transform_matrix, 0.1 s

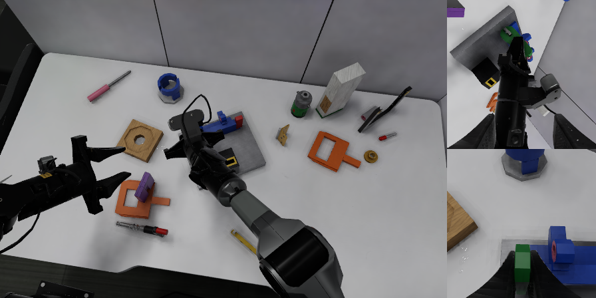R 448 100 83, 61 37 -70, 52 -85 0, 8. L 294 191 246, 64 -50 -58, 74 23 63, 45. Camera 101 -46 870, 38 6 -92, 16 -99 0
right matrix: 0.601 0.519 0.608 0.448 0.367 -0.855 0.367 0.100 0.710 0.003 -0.704 0.083; gripper: 0.008
left matrix: 0.186 0.742 0.644 0.294 0.832 0.229 -0.505 0.191 -0.522 0.630 -0.575 0.246; gripper: 0.045

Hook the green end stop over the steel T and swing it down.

right matrix: 0.613 0.519 0.596 0.442 0.379 -0.855 0.355 0.096 0.694 0.008 -0.720 0.083; gripper: 0.005
left matrix: 0.187 0.743 0.642 0.294 0.832 0.228 -0.506 0.191 -0.522 0.629 -0.575 0.246
